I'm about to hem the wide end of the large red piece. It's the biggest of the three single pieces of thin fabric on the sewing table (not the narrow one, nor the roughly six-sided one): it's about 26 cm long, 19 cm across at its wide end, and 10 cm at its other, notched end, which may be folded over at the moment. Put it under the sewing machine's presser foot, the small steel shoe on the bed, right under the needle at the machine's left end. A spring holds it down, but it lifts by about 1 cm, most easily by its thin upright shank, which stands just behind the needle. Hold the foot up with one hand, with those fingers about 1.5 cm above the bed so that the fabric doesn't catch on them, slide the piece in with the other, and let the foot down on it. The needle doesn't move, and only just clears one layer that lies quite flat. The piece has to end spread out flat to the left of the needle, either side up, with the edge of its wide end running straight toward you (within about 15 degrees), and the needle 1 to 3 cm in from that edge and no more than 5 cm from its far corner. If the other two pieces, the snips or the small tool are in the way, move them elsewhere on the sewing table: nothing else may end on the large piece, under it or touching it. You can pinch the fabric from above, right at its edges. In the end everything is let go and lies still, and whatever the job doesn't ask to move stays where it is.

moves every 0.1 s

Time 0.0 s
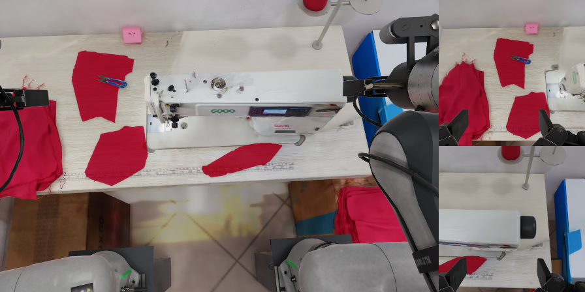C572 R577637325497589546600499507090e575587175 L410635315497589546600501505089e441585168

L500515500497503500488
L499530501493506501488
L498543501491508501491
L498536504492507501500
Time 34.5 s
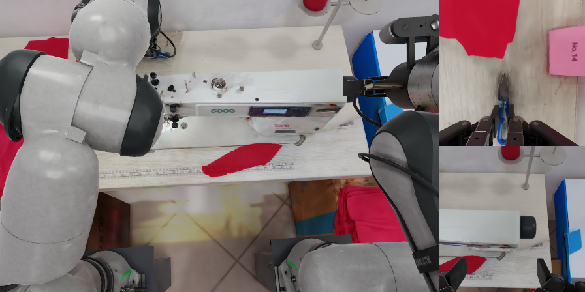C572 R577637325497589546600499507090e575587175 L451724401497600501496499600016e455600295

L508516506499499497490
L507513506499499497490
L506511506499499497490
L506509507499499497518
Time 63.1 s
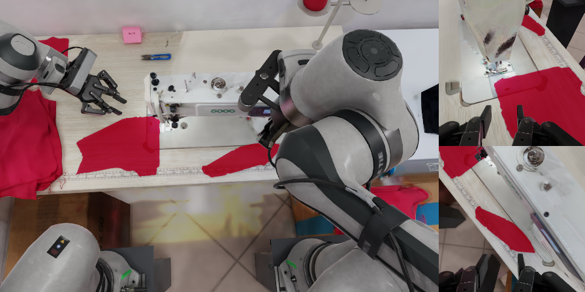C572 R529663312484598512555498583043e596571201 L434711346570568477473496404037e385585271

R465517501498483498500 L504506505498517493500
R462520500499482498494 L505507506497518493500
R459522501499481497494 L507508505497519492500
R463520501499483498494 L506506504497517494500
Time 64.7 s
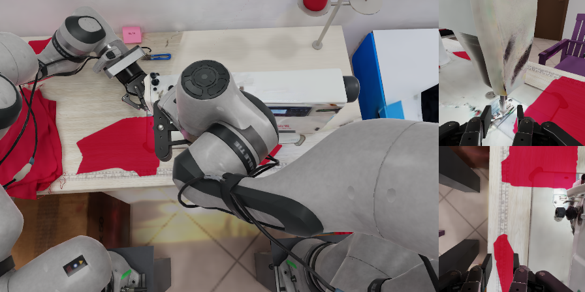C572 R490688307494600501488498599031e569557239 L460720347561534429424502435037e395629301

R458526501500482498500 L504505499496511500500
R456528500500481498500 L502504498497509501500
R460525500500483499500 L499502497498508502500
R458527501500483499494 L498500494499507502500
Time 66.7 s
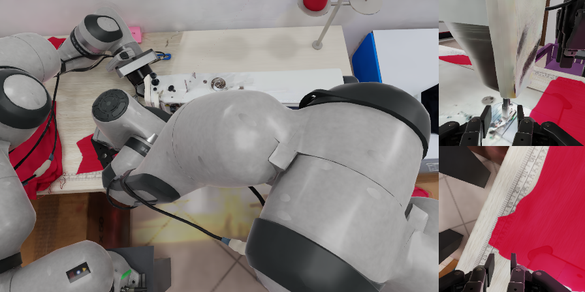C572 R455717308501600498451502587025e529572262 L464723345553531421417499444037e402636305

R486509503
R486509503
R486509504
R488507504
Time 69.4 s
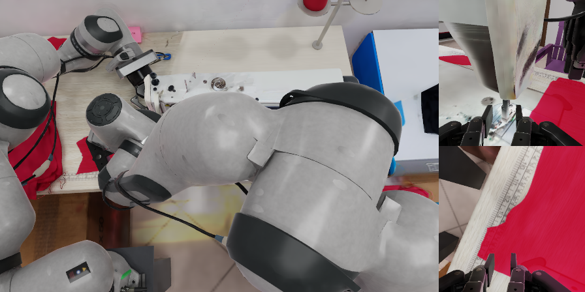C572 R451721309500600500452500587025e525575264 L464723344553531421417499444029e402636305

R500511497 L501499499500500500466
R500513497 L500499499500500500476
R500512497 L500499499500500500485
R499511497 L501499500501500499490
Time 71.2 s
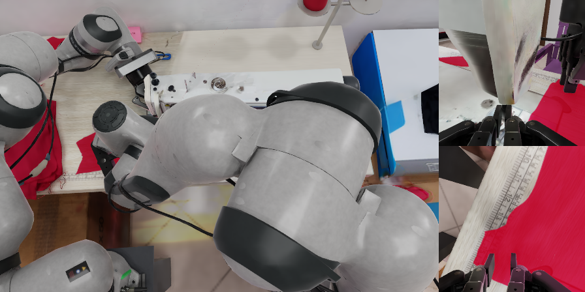C572 R452727308500600500451500587025e522578265 L464721344553531421417500444009e401634304

R498505498 L501495500
R498505498 L501497500
R498505498 L501498500
R498505498
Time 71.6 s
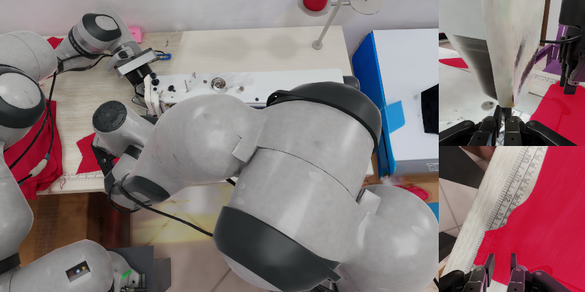C572 R452727308500600500451500587025e522578265 L464720344553531421417500444009e401633304

R498505498
R498505498
R498505498
R507505497
R515504497
R523504496
R531503496
R538503495
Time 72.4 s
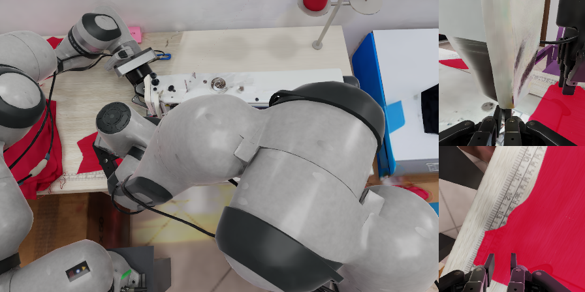C572 R453727309499600501452498588025e523577265 L464720344553530421417500444009e401633304

R541503494
R540503494
R533503493
R530503493498499498500
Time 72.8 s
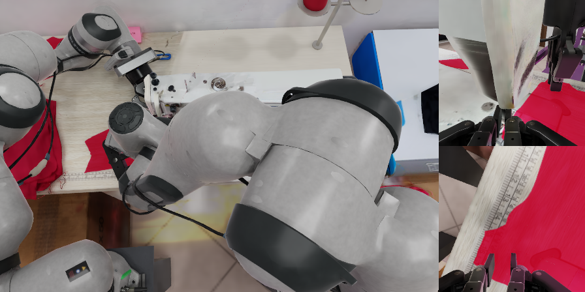C572 R458727309499600502453498588025e526576265 L464720344553530421417500444009e401633304

R528503493498498498500
R528502493498498498500
R529502493498498498500
R529502493498498498500
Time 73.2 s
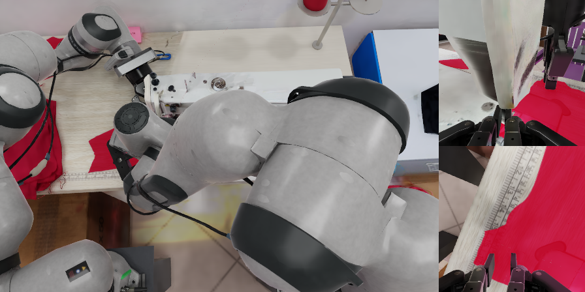C572 R461727309499600501454498589025e527575265 L464720344553530421417500444009e401634304

R527502493498497498500
R524502493498497499500
R521502493498497499500
R519502493498498499500
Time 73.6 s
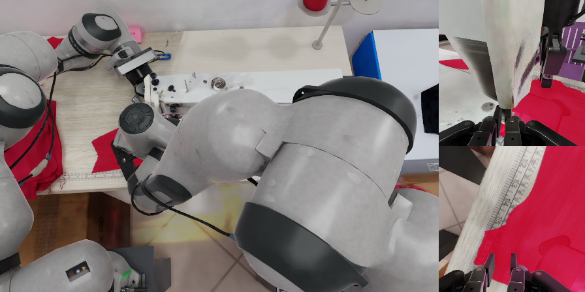C572 R463727309499600501454498589025e528574265 L464720344553530421417500444009e401634304

R518502493498498499500
R517502493498498498500
R517502494498498498500
R517502494498498498500
R517502493498498498500
R514502494498498498500 L501503500
R512502495498498498500 L501506500
R509502496498498498500 L501509500
R507502497498498498500 L501511500
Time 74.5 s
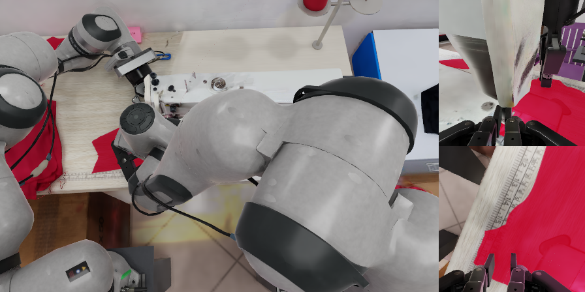C572 R463727309499600501454498589025e528574265 L464720344554529421417500444009e401635304

R505502498498498498500 L501512500
R503502498498498498500 L501513500
R503502498498498498500 L501511500
R503502498498498498500 L501510500
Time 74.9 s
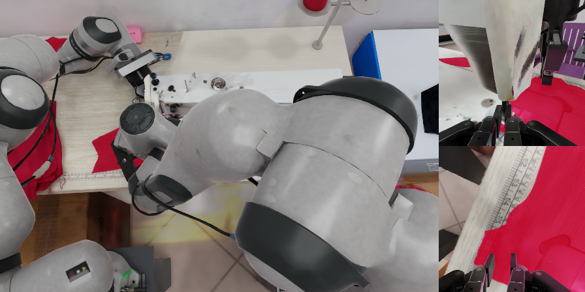C572 R463727309499600501453498588025e528574265 L464722344554529421418500443009e401636305

R503502498498498498500 L501507500502502501514
R503502498498498498500 L501505500
R504500498498498499500 L501503500502502501516
R504497497 L498502501502501502508
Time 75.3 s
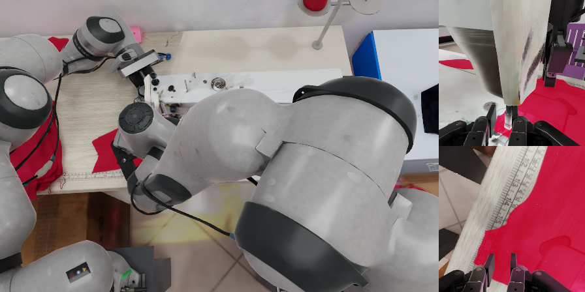C572 R463727309499600501453499588025e528574265 L466722343553528420417500444025e402637305

R504488496 L492501503502500502500
R504479495 L489499505502500502500
R505469492499499499514 L483498511502500502500
R506460490499500500515 L476498518503500502500
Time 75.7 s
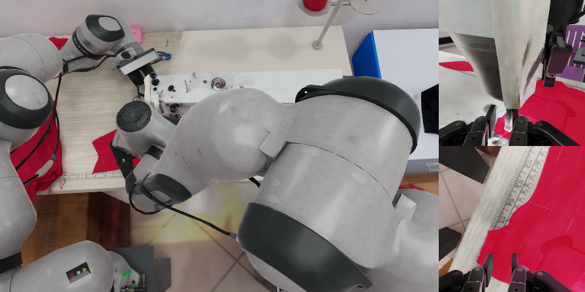C572 R463725308501600500452501588032e529573264 L465720344553528420417500445025e402636305

R508452488500500500537 L467496520505496505515
R511449486500500501528 L460495520508492507515
R514451484500500501540 L454493514510489509536
R516456483500501501540 L451490509511487510527
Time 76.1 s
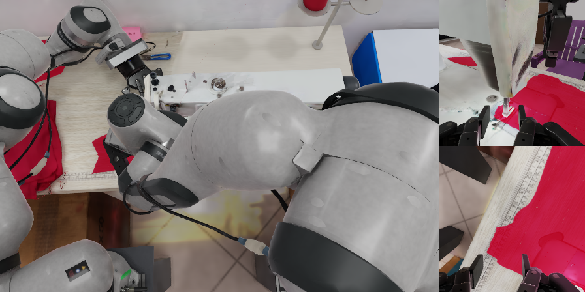C572 R463715306501600500451501587058e535568260 L458717351558533425421500439044e399633303

R516462483500501501535 L453488502511488511524
R514472486500501501527 L464492496509492510518
R512480489500502501518 L471495492508493510533
R510486491500502501510 L477499492507494509525
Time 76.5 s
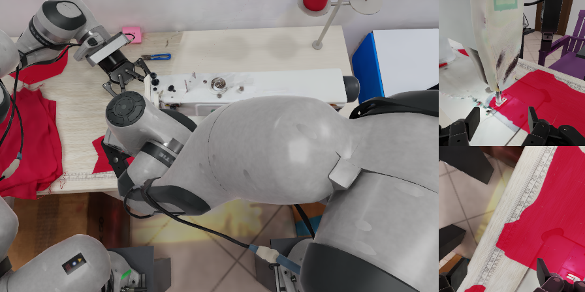C572 R465709304501600500450500587089e540565256 L449712353563541434427500431069e391623298

R509489493 L478500492507494508524
R508490493 L478501493507495508516
R508490494 L477501493506495507507
R507490494 L478501494506495507500
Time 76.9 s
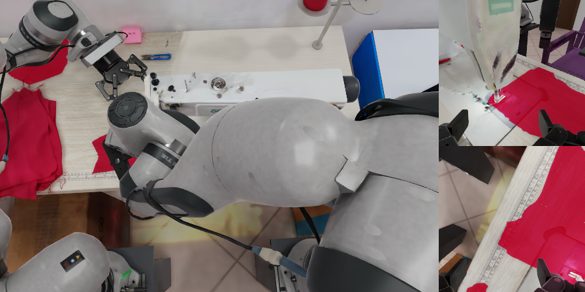C572 R466708303501600500450500587089e541565256 L447711353564545438431500428089e389616295

R505492495 L478501494506496507500
R503495496 L479502494506496507500
R501498498 L480502494505496507500
L483503494505497506500
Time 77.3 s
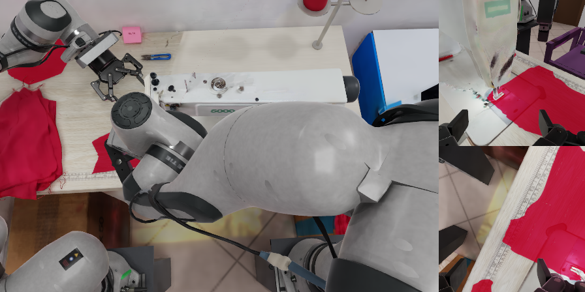C572 R468706302500600500452500588089e544563254 L444710353565548441433500426089e387613293

R498502501 L485505494504498505500
R498503501 L486506495504499505500
R498503501 L487507495504499504500
R498503501 L487507496504499504500
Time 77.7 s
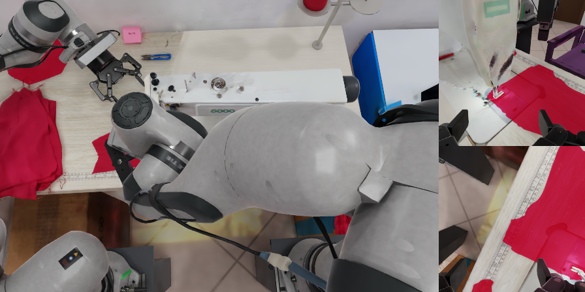C572 R468706302500600500452500588089e544563254 L443710353565550443434500425089e387611292

R498503501 L487506495503500504500
R498503501 L490504494502501503500
R498502501 L493504495502502502500
R497502502 L496505496
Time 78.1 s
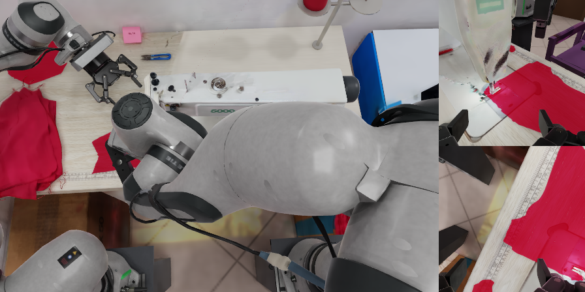C572 R468706301500600500452500588089e544563254 L441710351565552445435500424089e386608290

R497501502 L498504498
R497500502 L500503500
R497499502 L500502501
R498499502 L500501502
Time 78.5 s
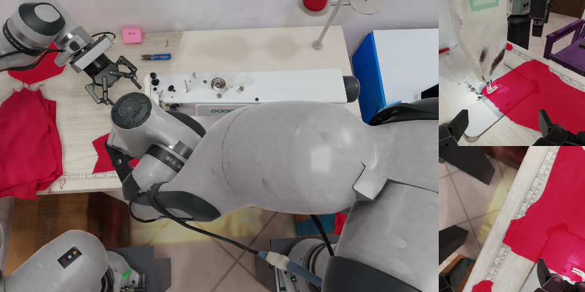C572 R467706302500600500452500588089e543563254 L440711351564553444434500425089e386608290

L501501502
L501501502
L501501502
L501501502
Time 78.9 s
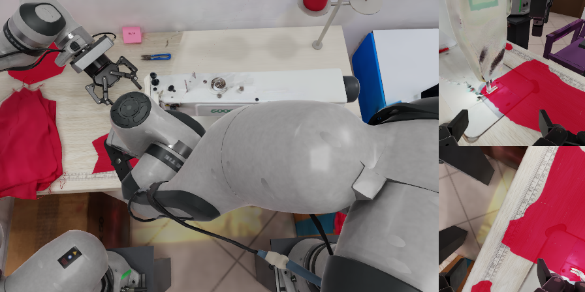C572 R467706302500600500452500588089e543563254 L441711350564553444434500425089e386608290

L500500503
L500500503
L500500502
hold
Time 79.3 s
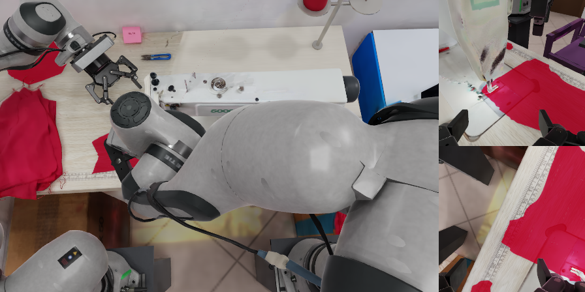C572 R467706302500600500452500588089e543563254 L440711351564553444434500425089e387608290

hold
hold
hold
hold
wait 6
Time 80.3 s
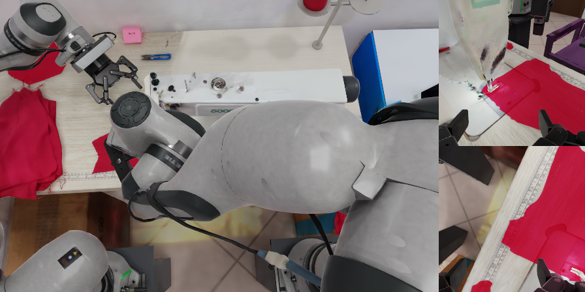C572 R467706302500600500452500588089e543563254 L441711351564553444434500425089e386608290

hold
hold
hold
hold
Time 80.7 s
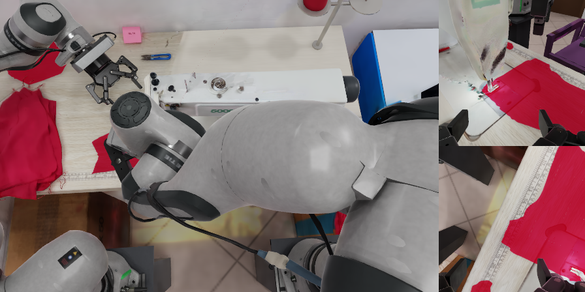C572 R467706302500600500452500588089e543563254 L441711351564553444434500425089e386608290

done
